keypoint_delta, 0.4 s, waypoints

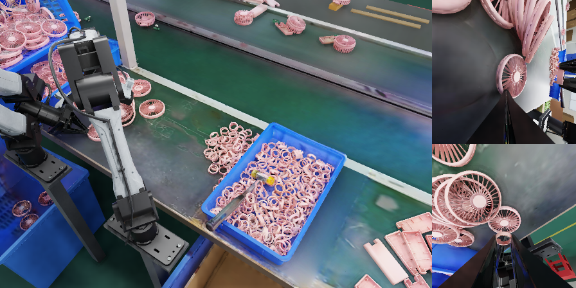R -348 690 741, -12 99 0, 14 1 -99, 25. L -417 754 724, 71 70 13, 71 -68 -19, 0. Camera 775, 0 75 66, 100 0 0

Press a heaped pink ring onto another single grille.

R491523497500502485495500507 L499504499494506502493505502
